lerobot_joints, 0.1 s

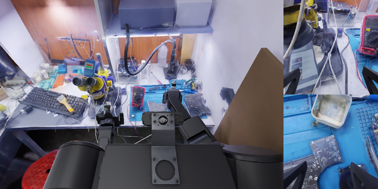R joints -36 1 27 -65 -12 -34 70, 581 -130 46, 46 -9 -88, -18 -98 1, 69. L joints -4 -4 2 106 4 1 -31, 448 232 107, 95 2 -32, 2 -100 0, 99. Camera -126 40 865, 69 2 -73, 1 -100 -2
{"right_j1.pos": -35.6, "right_j2.pos": 1.3, "right_j3.pos": 27.5, "right_j4.pos": -64.6, "right_j5.pos": -11.7, "right_j6.pos": -34.4, "right_j7.pos": 70.2, "right_grip.pos": 69, "left_j1.pos": -3.6, "left_j2.pos": -4.0, "left_j3.pos": 1.5, "left_j4.pos": 106.0, "left_j5.pos": 4.1, "left_j6.pos": 1.2, "left_j7.pos": -31.3, "left_grip.pos": 99}

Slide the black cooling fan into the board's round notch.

{"right_j1.pos": -32.1, "right_j2.pos": 1.5, "right_j3.pos": 20.9, "right_j4.pos": -70.1, "right_j5.pos": -9.7, "right_j6.pos": -24.8, "right_j7.pos": 71.3, "right_grip.pos": 69, "left_j1.pos": -3.6, "left_j2.pos": -4.0, "left_j3.pos": 1.5, "left_j4.pos": 106.0, "left_j5.pos": 4.1, "left_j6.pos": 1.2, "left_j7.pos": -31.3, "left_grip.pos": 99}
